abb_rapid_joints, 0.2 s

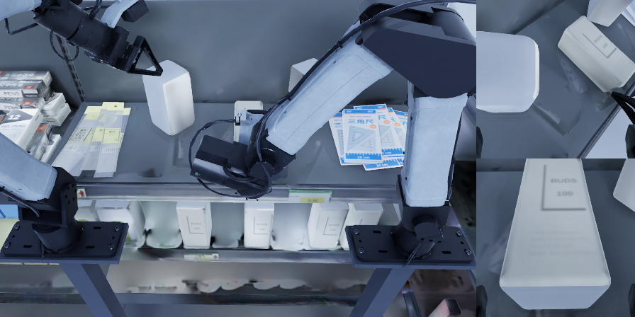R joints 81 104 47 -17 59 72, 192 -25 61, 87 0 -49, 1 -100 0, 98. L joints -6 69 62 -54 33 25, 268 188 220, 35 -59 -73, -69 -69 23, 98. Camera -353 -9 581, 71 1 -70, 2 -100 0
T_ROB_R: MoveAbsJ [81.1,104.4,46.9,-16.6,59.5,71.5], vmax, fine, tool0;
T_ROB_R: g_MoveTo 97.8;
T_ROB_L: MoveAbsJ [-6.3,68.9,61.8,-53.7,33.4,24.5], vmax, fine, tool0;
T_ROB_L: g_MoveTo 97.9;

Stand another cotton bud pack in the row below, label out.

T_ROB_R: MoveAbsJ [77.1,106.3,44.3,-3.9,56.5,62.6], vmax, fine, tool0;
T_ROB_R: g_MoveTo 98.2;
T_ROB_L: g_MoveTo 98.2;
